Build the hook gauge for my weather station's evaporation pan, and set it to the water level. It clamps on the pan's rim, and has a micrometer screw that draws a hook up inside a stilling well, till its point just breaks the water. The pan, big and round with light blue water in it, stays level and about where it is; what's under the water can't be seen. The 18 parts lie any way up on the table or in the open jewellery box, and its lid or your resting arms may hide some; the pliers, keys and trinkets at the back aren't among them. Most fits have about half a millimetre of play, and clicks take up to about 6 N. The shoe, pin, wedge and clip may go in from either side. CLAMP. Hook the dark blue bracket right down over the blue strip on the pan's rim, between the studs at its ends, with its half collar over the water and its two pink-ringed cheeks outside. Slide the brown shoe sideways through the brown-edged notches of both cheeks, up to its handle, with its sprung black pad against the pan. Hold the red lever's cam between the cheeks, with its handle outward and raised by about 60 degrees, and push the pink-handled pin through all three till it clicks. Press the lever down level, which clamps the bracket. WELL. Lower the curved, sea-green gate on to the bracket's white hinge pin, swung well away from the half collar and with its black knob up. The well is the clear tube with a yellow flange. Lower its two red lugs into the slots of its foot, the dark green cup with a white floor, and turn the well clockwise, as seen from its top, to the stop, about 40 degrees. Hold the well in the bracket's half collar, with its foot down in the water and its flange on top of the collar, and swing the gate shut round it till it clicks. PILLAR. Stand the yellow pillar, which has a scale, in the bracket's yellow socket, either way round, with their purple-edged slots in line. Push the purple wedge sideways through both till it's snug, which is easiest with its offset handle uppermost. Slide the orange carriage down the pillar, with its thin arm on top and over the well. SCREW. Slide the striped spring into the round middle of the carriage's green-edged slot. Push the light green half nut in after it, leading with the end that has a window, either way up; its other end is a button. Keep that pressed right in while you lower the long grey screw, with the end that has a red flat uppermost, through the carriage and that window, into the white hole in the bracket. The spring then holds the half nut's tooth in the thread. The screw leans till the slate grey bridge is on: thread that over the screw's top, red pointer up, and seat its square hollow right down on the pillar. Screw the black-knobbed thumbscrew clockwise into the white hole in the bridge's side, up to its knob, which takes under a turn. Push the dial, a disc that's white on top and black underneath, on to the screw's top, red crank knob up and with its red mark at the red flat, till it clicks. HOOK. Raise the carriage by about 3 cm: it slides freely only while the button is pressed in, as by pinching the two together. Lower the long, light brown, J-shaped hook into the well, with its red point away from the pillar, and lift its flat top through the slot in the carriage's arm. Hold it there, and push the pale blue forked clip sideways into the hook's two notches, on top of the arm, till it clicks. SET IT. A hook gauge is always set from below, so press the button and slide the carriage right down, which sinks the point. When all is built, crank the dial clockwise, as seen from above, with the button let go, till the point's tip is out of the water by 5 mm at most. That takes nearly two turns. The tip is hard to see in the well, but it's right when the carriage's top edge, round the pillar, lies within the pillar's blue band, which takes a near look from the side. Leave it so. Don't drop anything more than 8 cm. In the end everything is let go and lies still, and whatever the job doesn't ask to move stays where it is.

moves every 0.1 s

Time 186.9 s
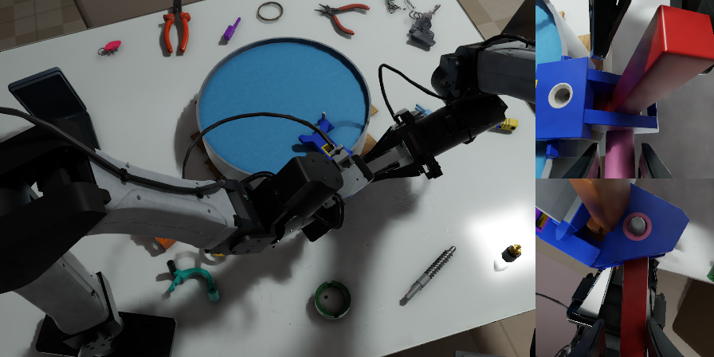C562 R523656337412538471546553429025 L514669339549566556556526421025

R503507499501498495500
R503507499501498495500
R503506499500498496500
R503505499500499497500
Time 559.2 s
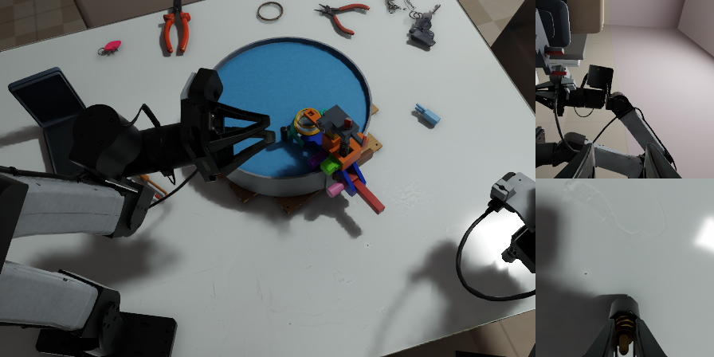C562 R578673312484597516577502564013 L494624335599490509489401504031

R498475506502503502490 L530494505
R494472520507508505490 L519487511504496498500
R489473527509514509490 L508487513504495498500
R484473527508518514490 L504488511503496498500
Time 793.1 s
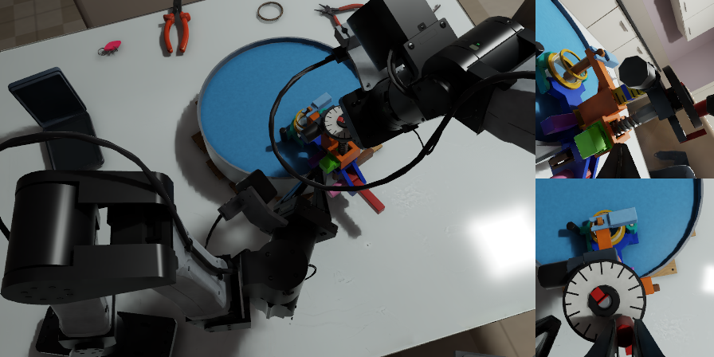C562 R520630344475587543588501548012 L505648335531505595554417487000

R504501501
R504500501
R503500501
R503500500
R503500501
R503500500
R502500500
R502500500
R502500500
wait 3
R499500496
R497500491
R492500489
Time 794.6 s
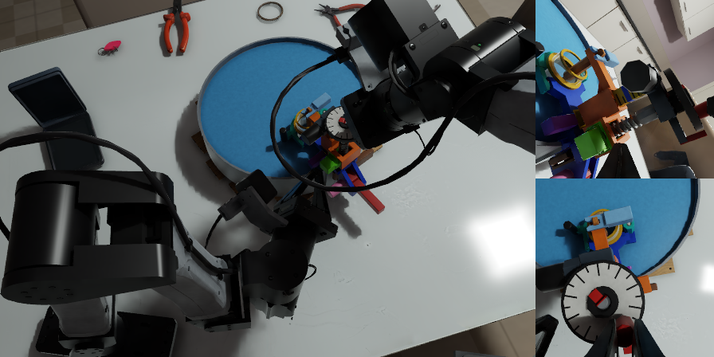C562 R521630344476587543588500548012 L505648335531505595554417487000

R489500488
R486500490
R483500491
R480500495498500502500
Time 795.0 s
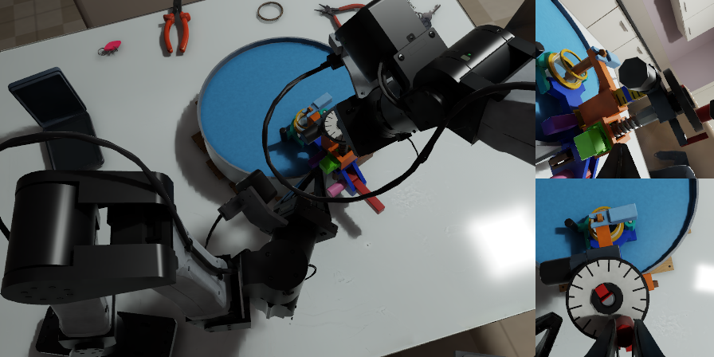C562 R520630343480587545589496546012 L505648335531505595554417487000

R475500497498499503500
R473499501498499504500
R472500504498498504500
R472500509497498505500
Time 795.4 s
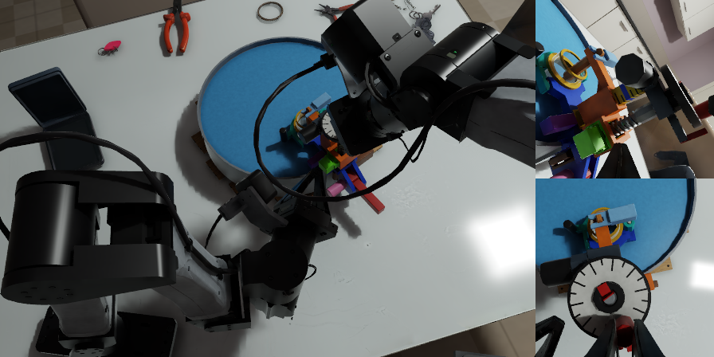C562 R518630343483588545589494545012 L505648335531505595554417487000

R472500512498498506500
R472500516499497506500
R473501519499497507500
R474501521499497508500
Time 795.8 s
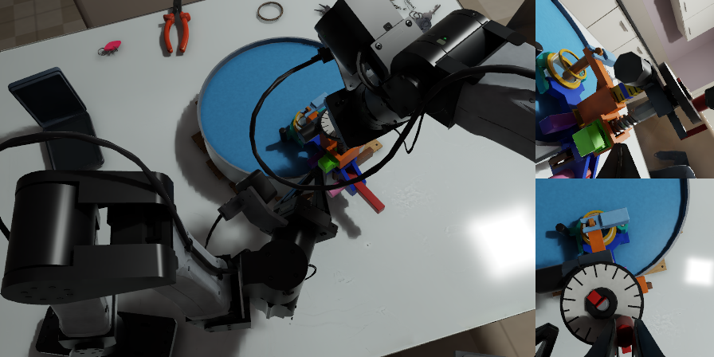C562 R519630346486588546590492542012 L505648335531505595554417487000

R474501521499495509500
R477501513498494508500
R482501508497493507500
R485501508497495507500
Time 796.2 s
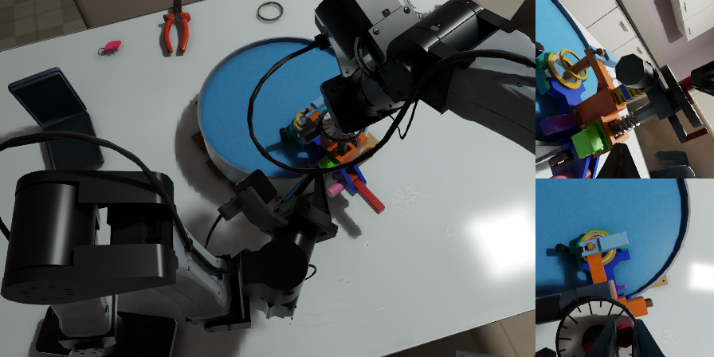C562 R517630350483587546590494544012 L505648335531505595554417487000

R488501508498496506500
R491501508498496506500
R493501508499496505500
R493500507499497504500
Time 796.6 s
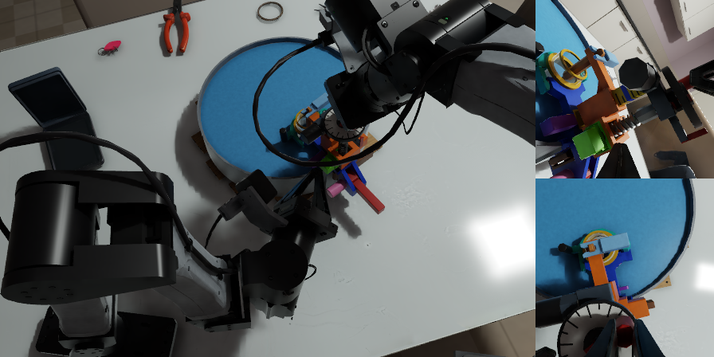C562 R518630351480588543589498546012 L505648335531505595554417487000

R492500506500498504500
R492500506500498503500
R492500506500499503500
R492500506500499503500
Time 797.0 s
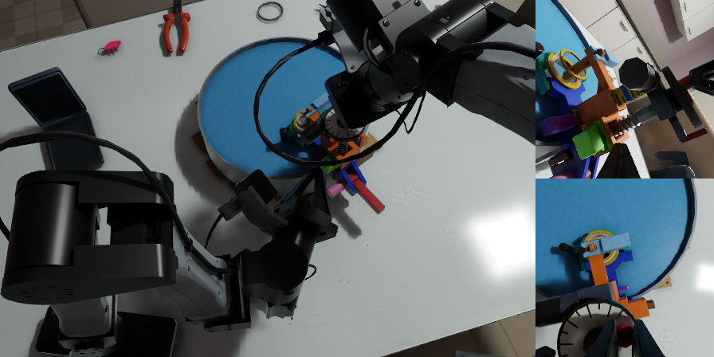C562 R518630351480588543588498547012 L505648335531505595554417487000

R492500506500499503500
R492500506500499503500
R494500505
R496500504
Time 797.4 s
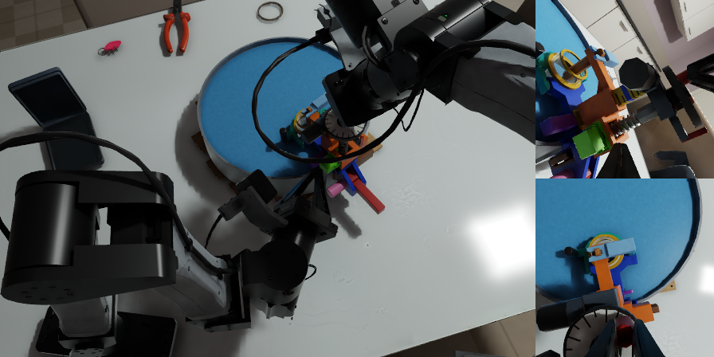C562 R516630352477588543588500547012 L505648335531505595554417487000

R497500503
R498500503
R499500502
R500500502
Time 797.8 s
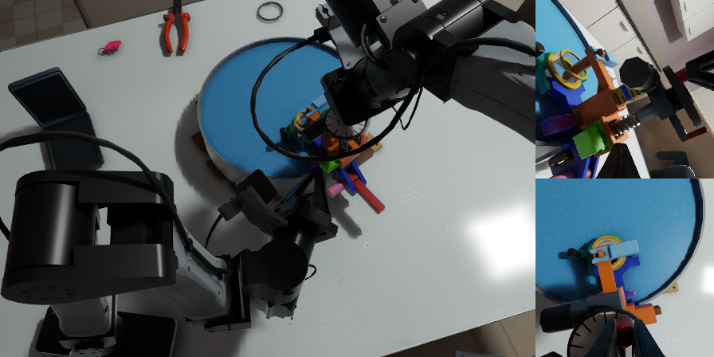C562 R516630352477588542588501548012 L505648335531505595554417487000

hold
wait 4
R504500500501501499509
R507500500
R510500499
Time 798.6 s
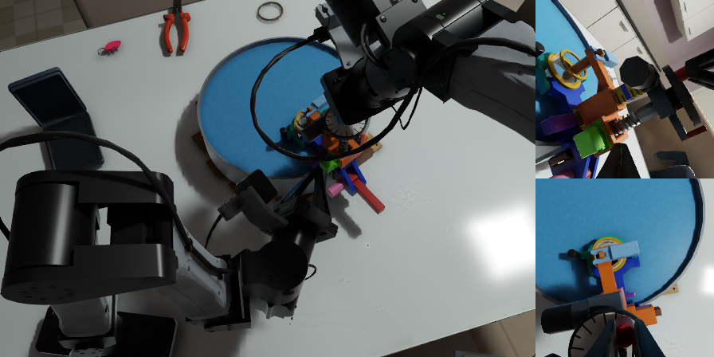C562 R516630352476587542588501548012 L505648335531505595554417487000

R513500497
R514500495
R516500492
R517499489
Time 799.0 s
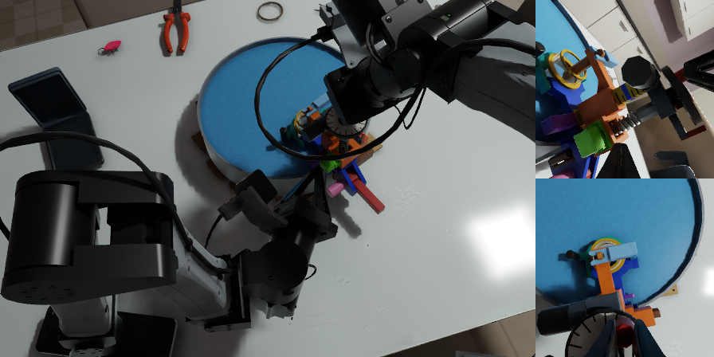C562 R517631353475587543588502548012 L505648335531505595554417487000

R518499487
R517499484
R515499482
R513499480
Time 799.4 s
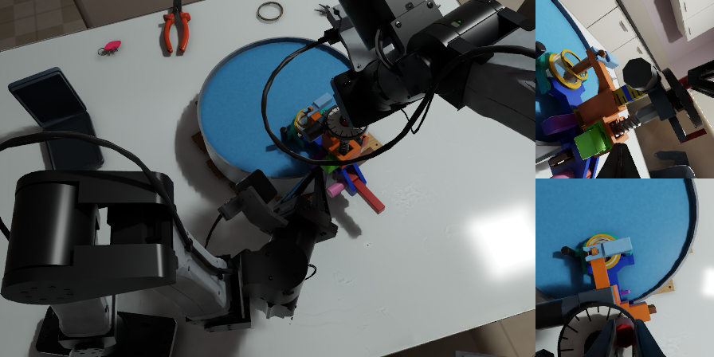C562 R518631352475586544588501547012 L505648335531505595554417487000

R511499478
R509499477
R506499476
R505499479
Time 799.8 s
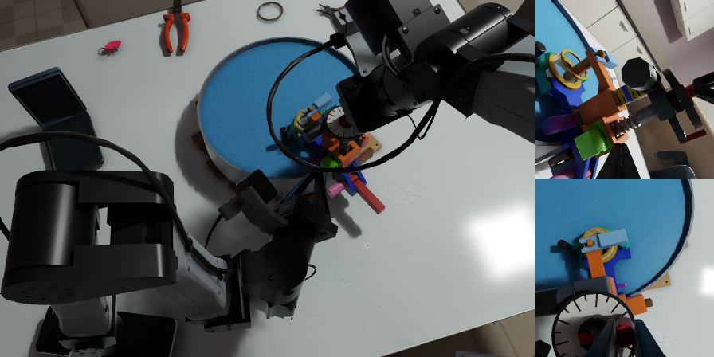C562 R520631350477586545589500546012 L505648335531505595554417487000

R503499478
R501500477
R501500477
R501500478
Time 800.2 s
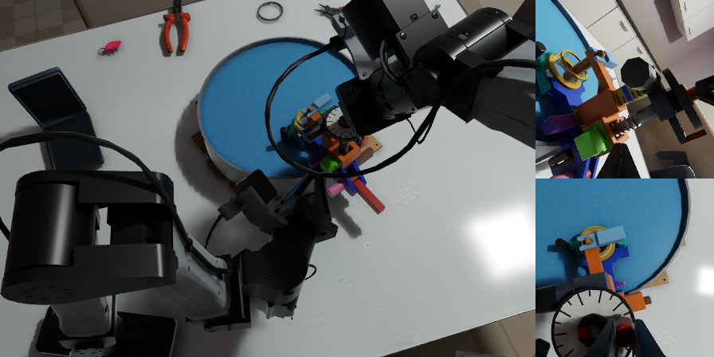C562 R520630349478586546589498545012 L505648335531505595554417487000

R501500479498498500500
R501500479497498500500
R501500479497498500500
R500500483498498501500
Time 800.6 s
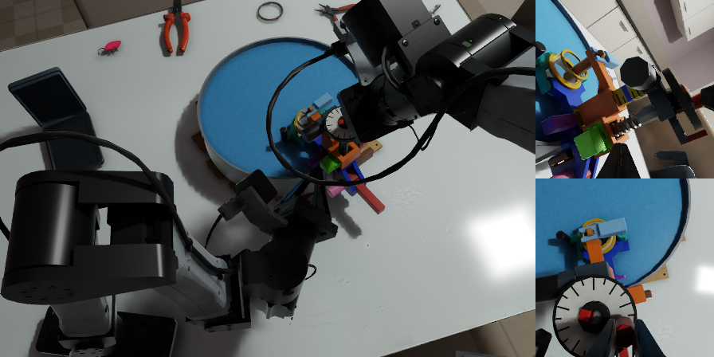C562 R521630347479586546589498545012 L505648335531505595554417487000

R499500488
R499500492
R499500495
R498499497
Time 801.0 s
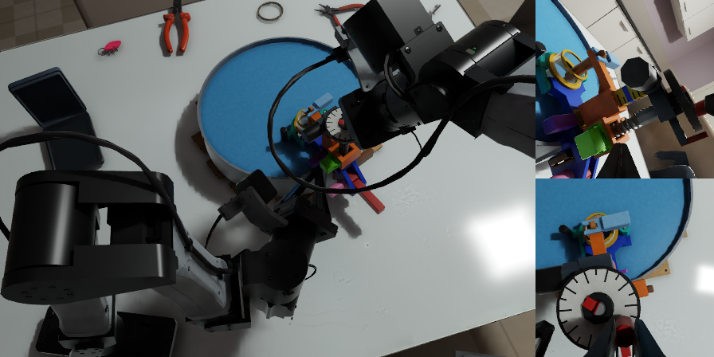C562 R521630345479586546589498545012 L505648335531505595554417487000

R498499498
R498499498
R498499499
hold
